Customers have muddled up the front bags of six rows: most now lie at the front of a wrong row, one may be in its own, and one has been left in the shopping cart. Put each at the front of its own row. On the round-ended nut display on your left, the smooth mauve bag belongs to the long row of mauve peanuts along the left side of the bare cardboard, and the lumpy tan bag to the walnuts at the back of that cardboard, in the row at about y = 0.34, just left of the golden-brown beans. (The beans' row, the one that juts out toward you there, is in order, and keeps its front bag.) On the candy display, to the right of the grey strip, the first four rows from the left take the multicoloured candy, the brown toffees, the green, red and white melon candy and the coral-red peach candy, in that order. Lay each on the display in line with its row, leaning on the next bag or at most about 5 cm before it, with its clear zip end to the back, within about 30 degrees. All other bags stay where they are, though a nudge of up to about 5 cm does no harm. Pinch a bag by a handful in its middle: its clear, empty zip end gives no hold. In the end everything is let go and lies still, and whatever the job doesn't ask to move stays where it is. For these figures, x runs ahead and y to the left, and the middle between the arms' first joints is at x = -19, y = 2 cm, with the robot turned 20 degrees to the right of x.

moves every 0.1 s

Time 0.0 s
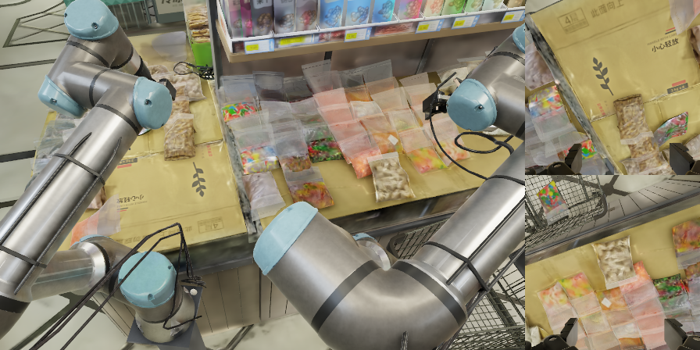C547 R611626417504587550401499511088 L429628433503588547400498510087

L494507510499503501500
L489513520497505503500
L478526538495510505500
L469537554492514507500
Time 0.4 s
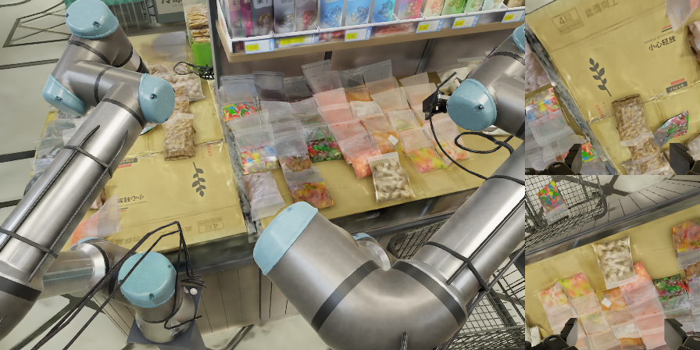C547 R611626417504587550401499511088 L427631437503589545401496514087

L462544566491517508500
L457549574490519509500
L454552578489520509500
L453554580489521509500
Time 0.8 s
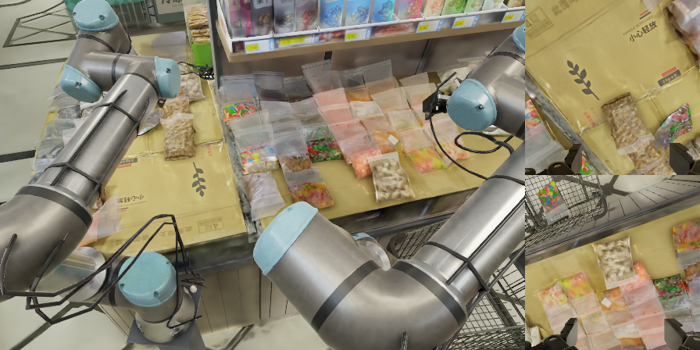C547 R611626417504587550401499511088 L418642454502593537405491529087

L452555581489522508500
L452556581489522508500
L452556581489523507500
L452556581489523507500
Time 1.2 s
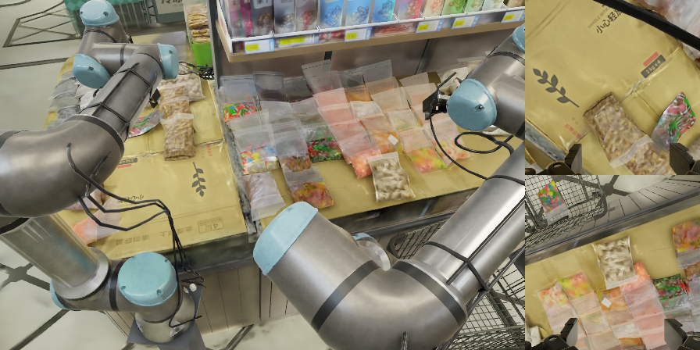C547 R611626417504587550401499511088 L407655473502596528412488547087

L452556581489523506500
L452556581489523506500
L452557580488523505500
L452557580488523505500
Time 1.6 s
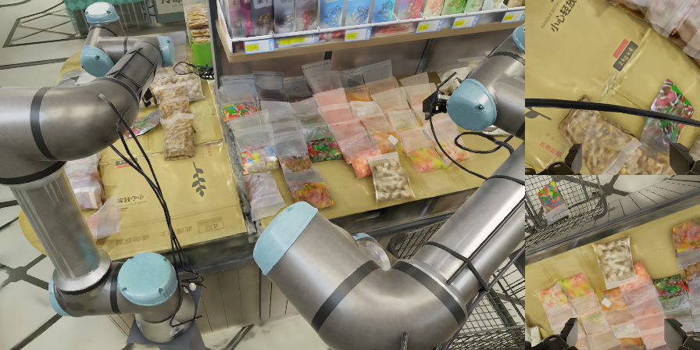C547 R611626417504587550401499511088 L397666491501598520422488562087

L452557580488523504500
L452557580488523504500
L452557580488523503500
L453556579488523502500
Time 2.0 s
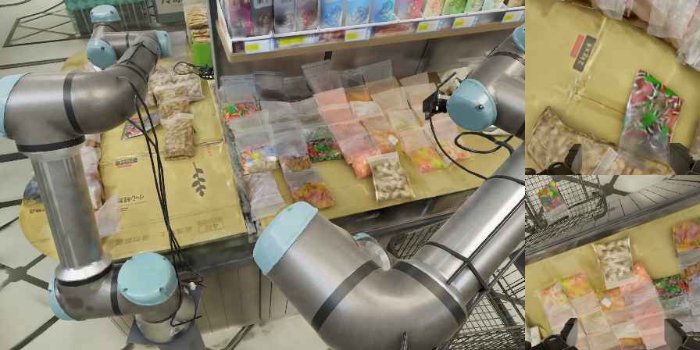C547 R611626417504587550401499511088 L385681513500600509438493578087

L458550569490520502500
L464544560491517501500
L475532541494512501500
L484521526496508500500
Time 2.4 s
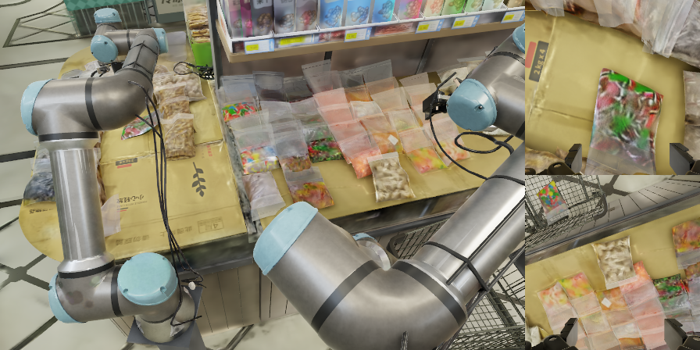C547 R611626417504587549401499511088 L376691527500600501450499587087

L491512514498504500500
L495507507
L497504503
L498502501
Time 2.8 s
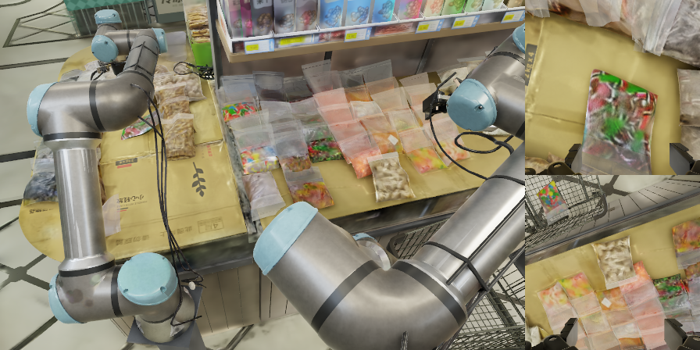C547 R611626417504587549401499511088 L375693530500600500452500588087

hold
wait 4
L501511500500503500500
L500522501500505500500
L500542502500509500500
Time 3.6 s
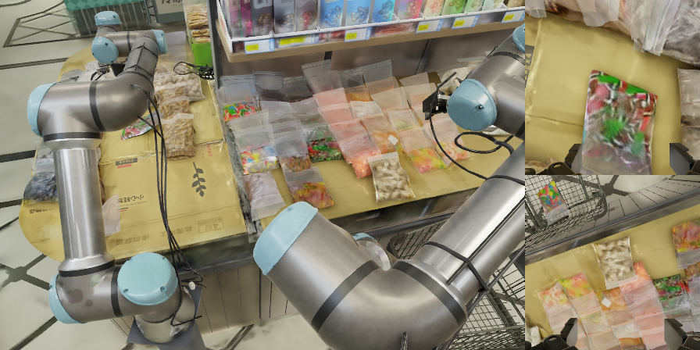C547 R611626417504587549401499511088 L374696530500600500454500589087

L500559502500513500500
L500563502500512500500
L500562502500511500500
L500556501500507500500
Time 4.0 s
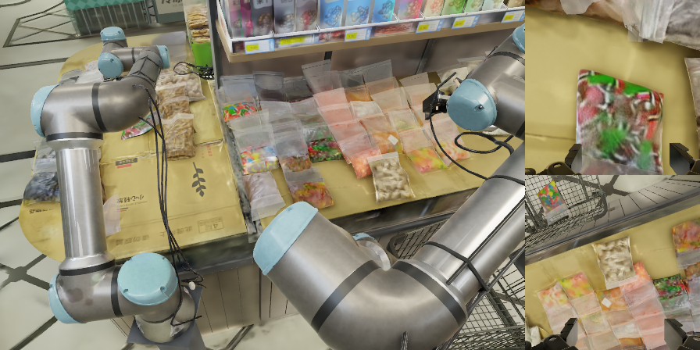C547 R611626417504587549401499511088 L374709531500600500462500593087

L500550501500504500500
L500540500
L500531500
L500521500500501500460
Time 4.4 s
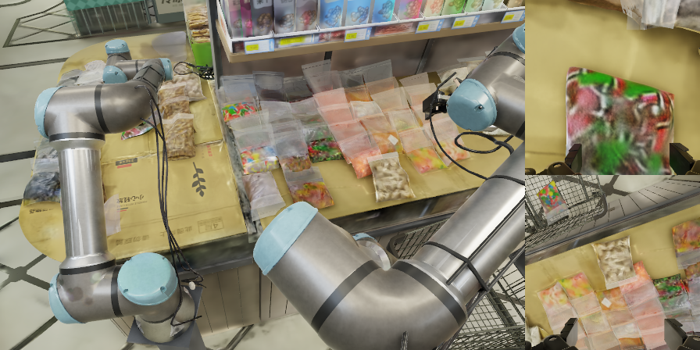C547 R611626417504587549401499511088 L374719531500600500465500594087

L501514500500501500460
L501508500500501500460
L500505500
L500503500500500500460
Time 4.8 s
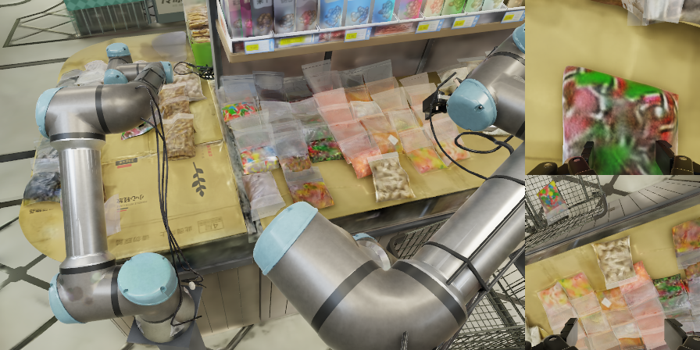C547 R611626417504587549401499511088 L374722531500600500465500594064

L500502500500500500460
L500501500500500500460
L500501500500500500460
L500493500500500500460
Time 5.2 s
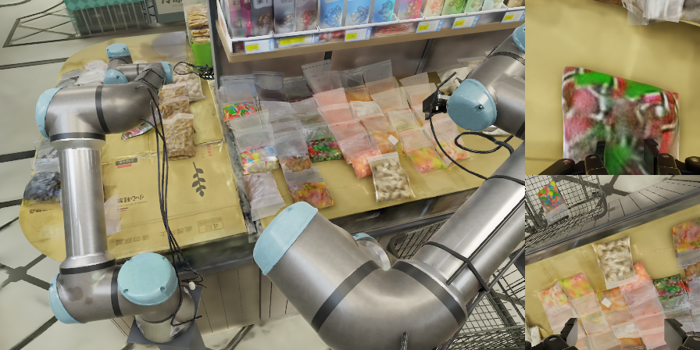C547 R611626417504587549401499511088 L374722531500600500465500594042

L501483499500500500460
L501471499500500500460
L500460500
L500442501
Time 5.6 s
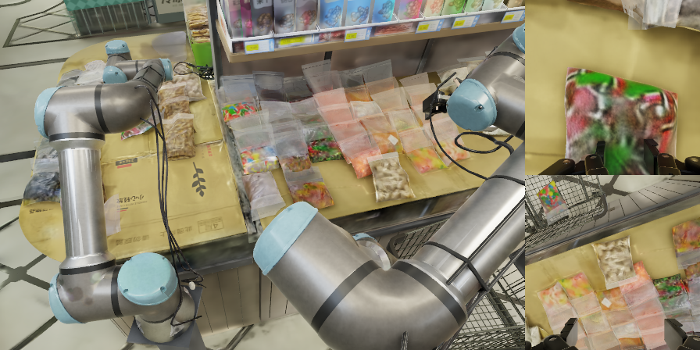C547 R611626417504587549401499511088 L374718530500600499465501594042

L500430501
L500426501
L500426501
L500443500
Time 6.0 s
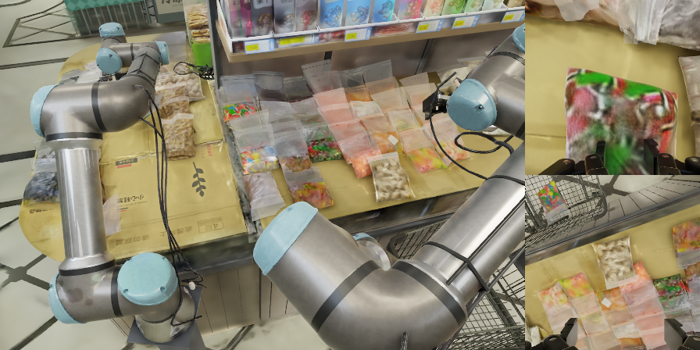C547 R611626417504587549401499511088 L374702531500600499465501594042

L500460500
L500475500
L500485500
L500490500
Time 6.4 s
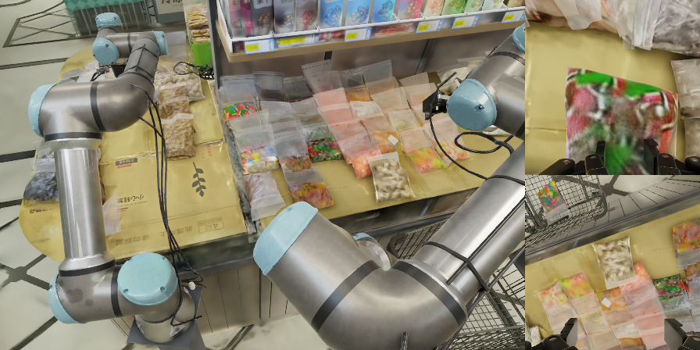C547 R611626417504587549401499511088 L374696530500600499465501594042

L500493500
L500494500
L500496501
hold
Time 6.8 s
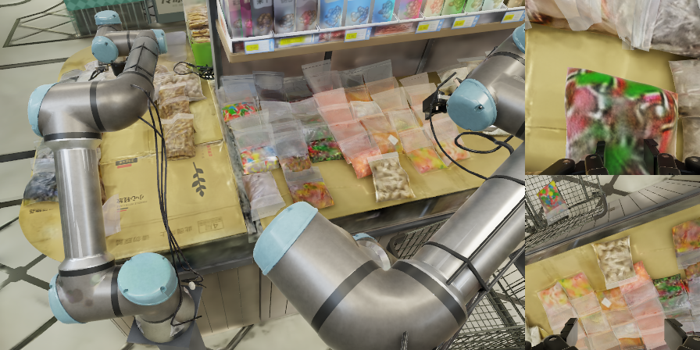C547 R611626417504587549401499511088 L374694531500600500465500594042

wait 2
L500502500
L500502500
L500502500
L500502500
L500502500
L500502500
L500502500
R510509498499499500500 L512502490499497500490
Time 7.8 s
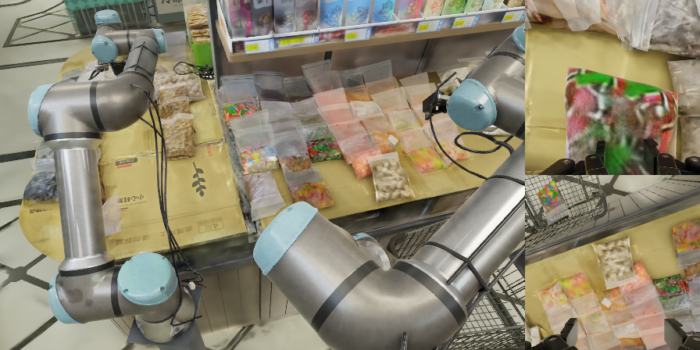C547 R611626417504587549401499511088 L374694531500600500465500594042

R521518496497498500500 L523501480499494500490
R540535493495497499500 L543499462499490500490
R556549490493495499500 L559494448500486500490
R568559487491494499500 L572494436501483500490
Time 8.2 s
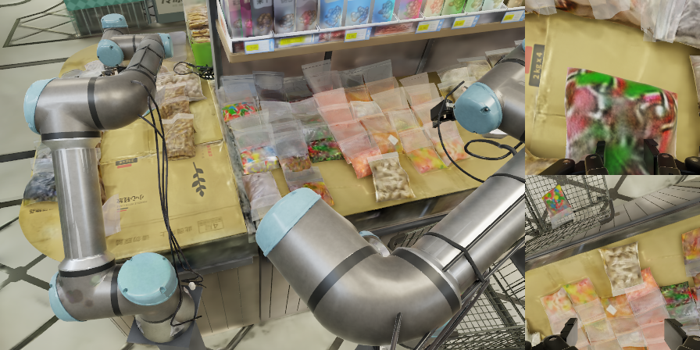C547 R619633415504588546400500509088 L383695523500600499459501591042

R576566486491493499500 L580494429501481500490
R580569485490493499500 L584494425501480500490
R582572484490493499500 L586495423500479500490
R582574483490493499500 L587495422500479500490
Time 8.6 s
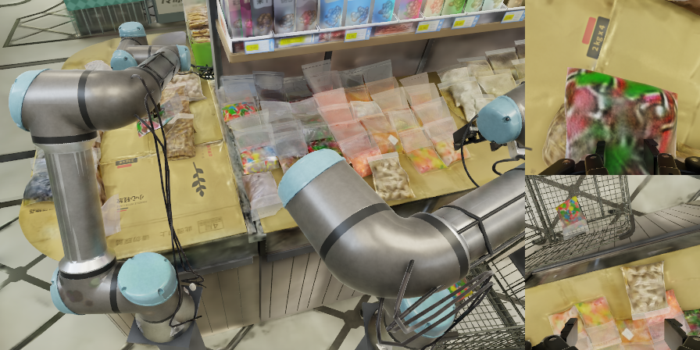C547 R635647413503591540400501503088 L400694508500600499446501584042

R581575483489493499500 L587495422500479500490
R579578484489492500500 L588495424500479500490
R576581485489492500500 L590495426501479500490
R572585486489492500500 L593496430501478500490
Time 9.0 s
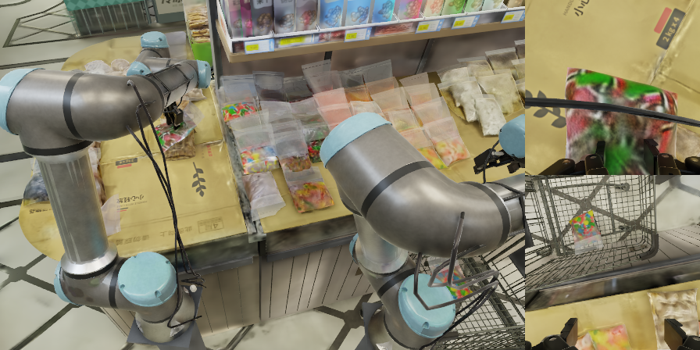C547 R655665409501595532400502497088 L421693490500600499432501573042

R568588487489492500500 L595496434501478500490
R563592489489492500500 L598496439500478500490
R559594490489491500500 L600496443500478500490
R553598491489491501500 L604496449500478500490
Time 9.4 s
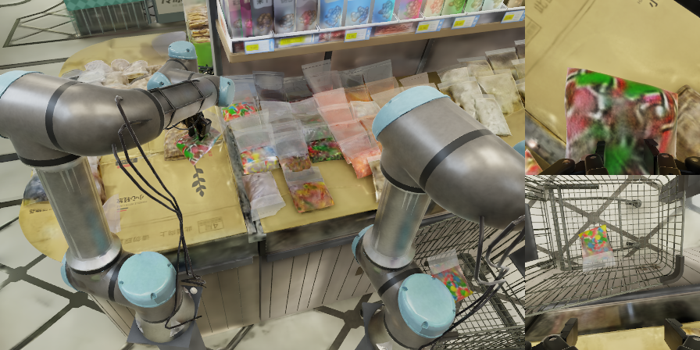C547 R671686406499597524400501490088 L444692475500600499420500560042

R549600492489491501500 L606496454500478500490
R543603494489491501500 L609497461500478500490
R538605495489491501500 L610497466500477500490
R532607497489492501500 L612497472500477500490
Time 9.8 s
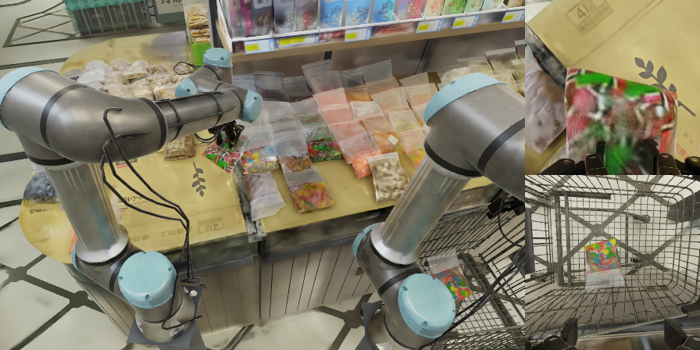C547 R684713404496599513402499482088 L473692463500600499409500542042

R527609498490492501500 L614497477501478500490
R522609500490492502500 L615497483501478500490
R518610501490492502500 L616498488500478500490
R514611502490491502500 L616499493500479500490
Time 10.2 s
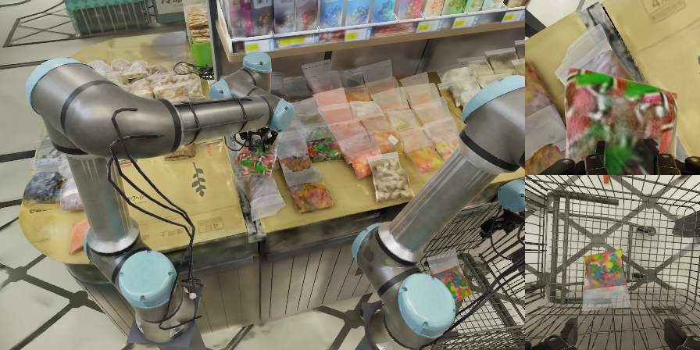C547 R690739404494600505403496476088 L500692459500600500403500524042

R511611502490491502500 L617499497500479500490
R510612503491492502500 L617499500500479500490
R509612503492494501500 L617499501500479500490
R509611503495496501500 L617499502500479500490
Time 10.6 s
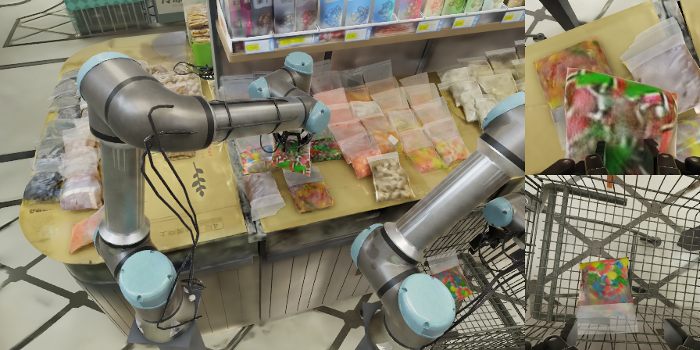C547 R693765405493600497405492470088 L528692459500600500400500507042

R509611503497497501500 L617500502500479500490
R507598503 L613512502500477500490
R506585503 L609525501500476500490
R504560502 L588548501500475500490
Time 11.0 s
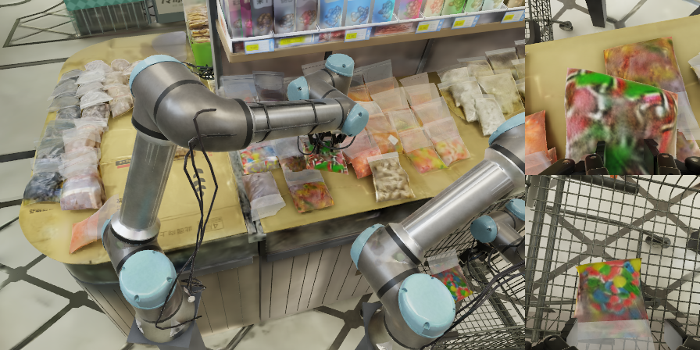C547 R695789405492600495405491469088 L555694459500600499401500488042

R502538501 L568567500500476500490
R501521500 L544569500500481500490
R500511500 L526566500500486500490
R500505500 L514556500500491500490
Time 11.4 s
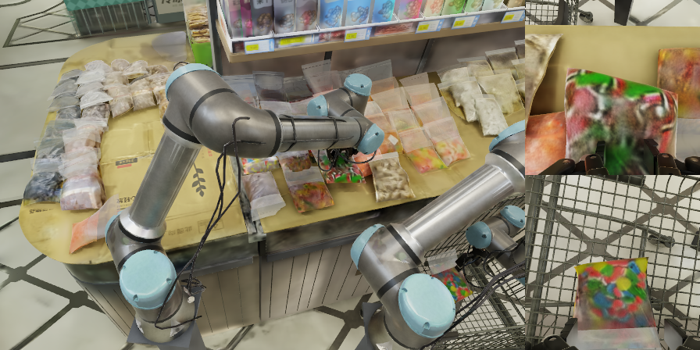C547 R695796406492600495406491468088 L568710459500600499404500472042

R500503500 L506548499500495500490
L503534499
L501522499
L501512499
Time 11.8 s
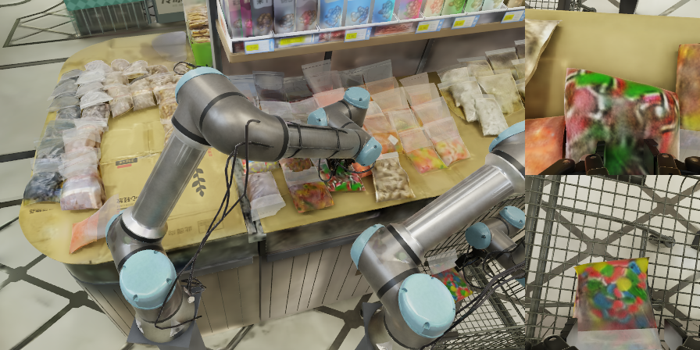C547 R695797406492600495406491468088 L569719459500600499405500469042

L500506499
L500503500
hold
hold
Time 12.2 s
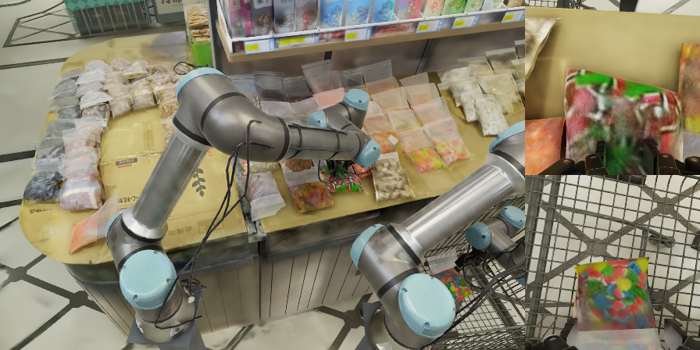C547 R695797406492600495406491468088 L569720459500600499405500469042

hold
hold
hold
L500498500500500500540
L500497500500500500540
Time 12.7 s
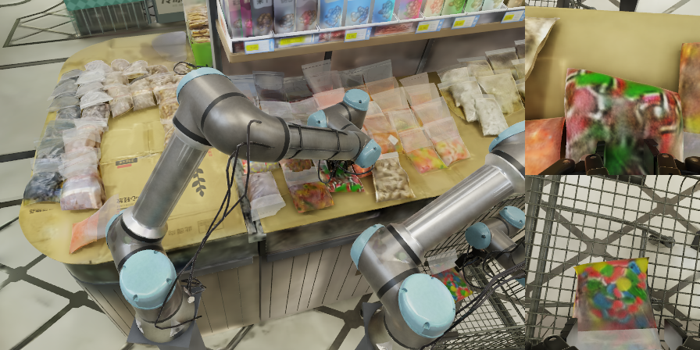C547 R695797406492600495406491468088 L569720459500600499405500469042

L500486500500500500540
L500476500500500500540
L503454500500501500540
L506435499500503500530
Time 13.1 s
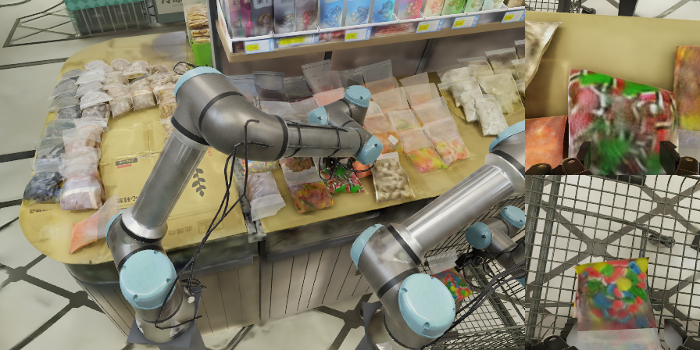C547 R695797406492600495406491468088 L569716459500600499405499469076

L525427496500506500516
L543424492500509499505
L566440488501511499505
L584457485501511499500
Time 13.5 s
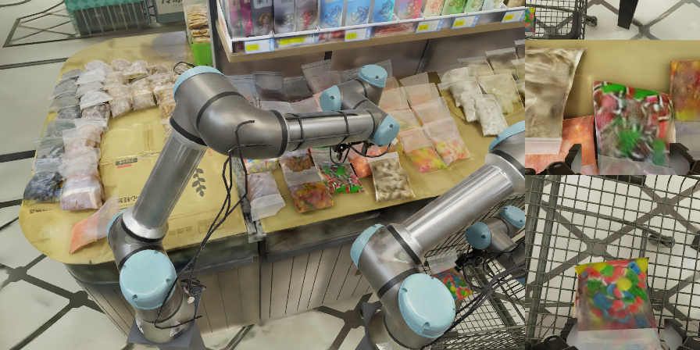C547 R695797406492600495406491468088 L578699458500600499403500475087

L595477482500511500500
L602489481500511500500
L593496482500509500500
L582499484500508500500
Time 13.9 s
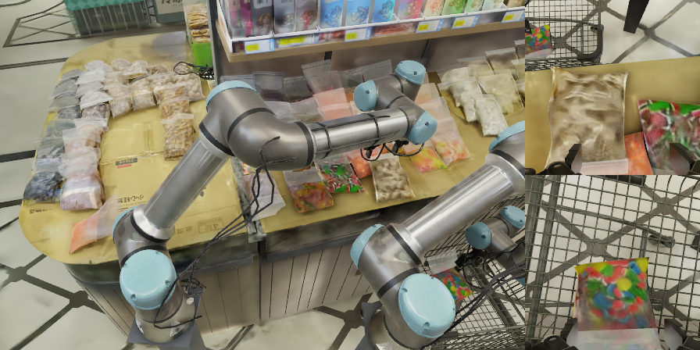C547 R695797406492600495406491468088 L601695454500600500401500483087

L558501488500506500500
L537501492500504500500
L520501495
L510500497
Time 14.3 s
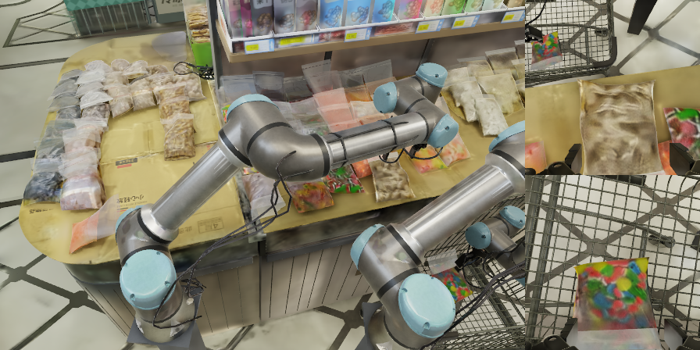C547 R695797406492600495406491468088 L612695451500600500401500487087

L504500499
hold
hold
hold
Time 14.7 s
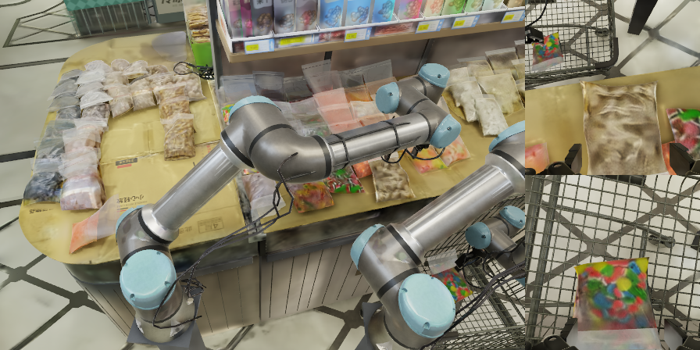C547 R695797406492600495406491468088 L613695451500600500401500488087

hold
hold
L497515499500498500500
L496529499500496500500
L495544498500495500500
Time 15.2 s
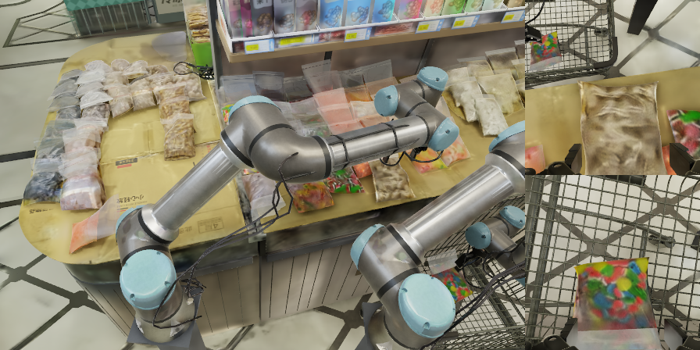C547 R695797406492600495406491468088 L612699451500600499401499487087

L494555498500494500500
L495557498500495500500
L496556499500497499500
L498546499
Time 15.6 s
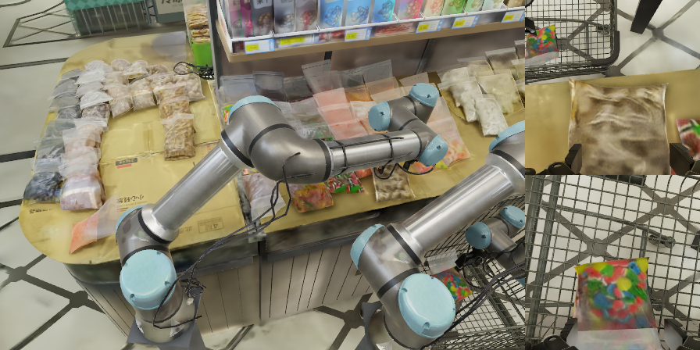C547 R695797406492600495406491468088 L611709450500600500401500483087

L498537500
L499525500500499500460
L500516500500499500460
L500510500500499500460
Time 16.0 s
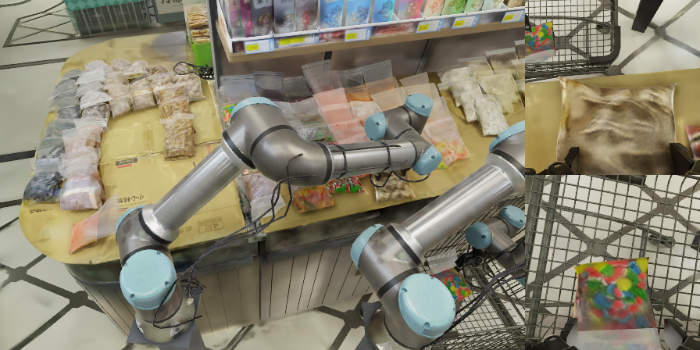C547 R695797406492600495406491468088 L611718450500600499402500482082

L500506500
L500503500500500500460
L500502500500500500460
L500502500500500500460
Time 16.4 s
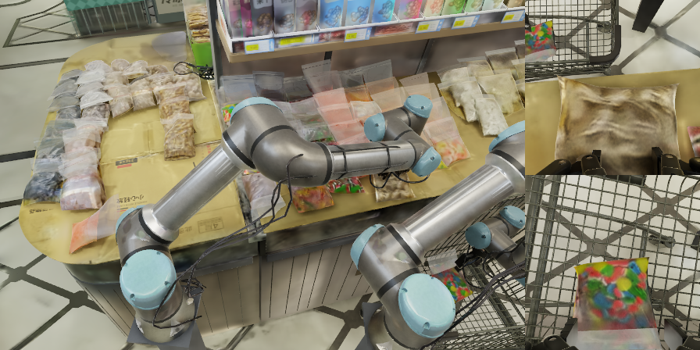C547 R695797406492600495406491468088 L611719450500600500402500482047

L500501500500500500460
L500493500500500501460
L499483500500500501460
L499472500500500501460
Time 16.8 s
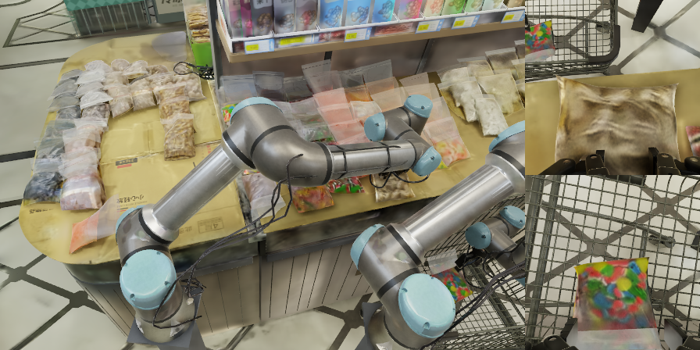C547 R695797406492600495406491468088 L610718450500600499402499482041

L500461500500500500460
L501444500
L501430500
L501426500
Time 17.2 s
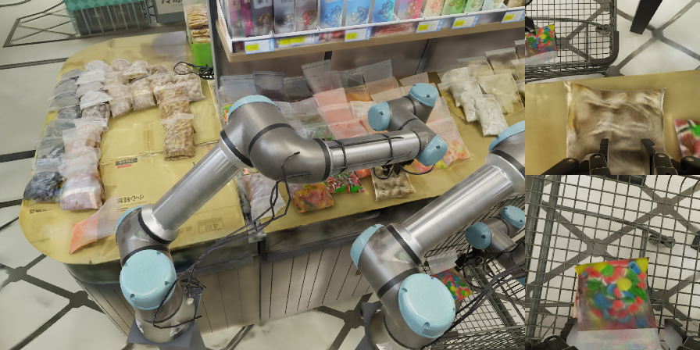C547 R695797406492600495406491468088 L610707450499600499402499482032

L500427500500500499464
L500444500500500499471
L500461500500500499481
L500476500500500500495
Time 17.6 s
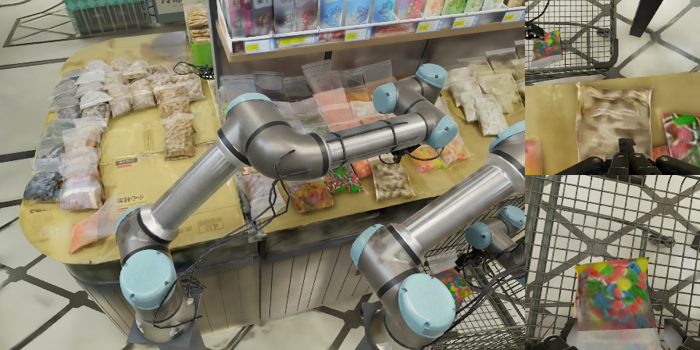C547 R695797406492600495406491468088 L611694450500600499402499482000

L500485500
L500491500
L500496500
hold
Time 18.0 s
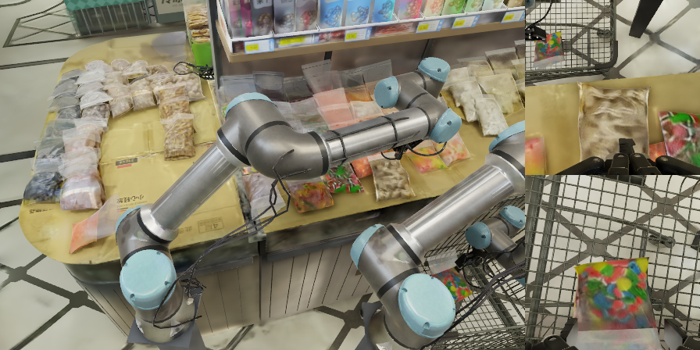C547 R695797406492600495406491468088 L611690450500600499402499482000

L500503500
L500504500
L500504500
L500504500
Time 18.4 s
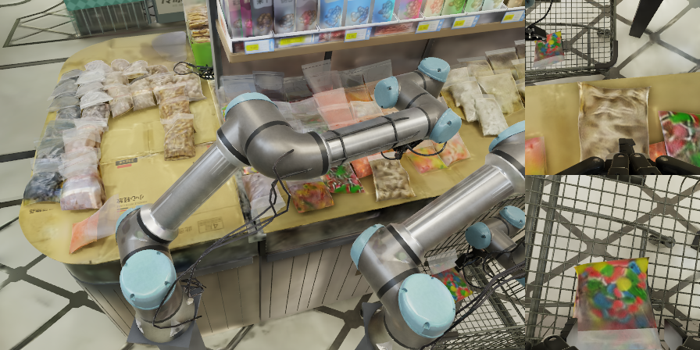C547 R695797406492600495406491468088 L610691450500600499402499482000

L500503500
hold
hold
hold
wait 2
